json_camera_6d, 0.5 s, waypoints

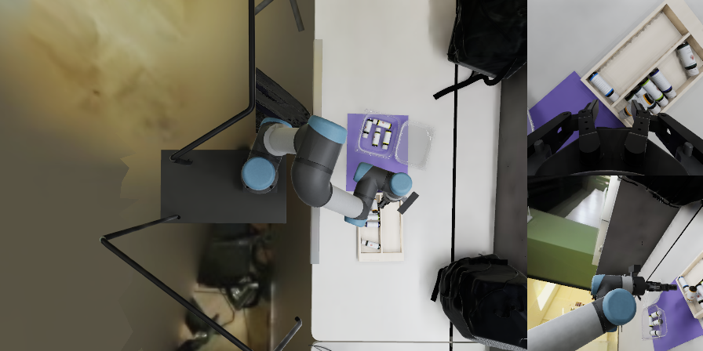R 495 89 1872, 10 22 97, -68 73 -9, 50. Camera 1980, -1 -3 -100
{"arm": {"position": [0.495, 0.089, 1.872], "rotation": [0.728, 0.650, -0.218, -0.679, 0.728, -0.095], "gripper": 0.050}}

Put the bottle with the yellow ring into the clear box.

{"arm": {"position": [0.465, 0.093, 1.886], "rotation": [0.192, 0.886, -0.422, -0.980, 0.195, -0.037], "gripper": 0.050}}
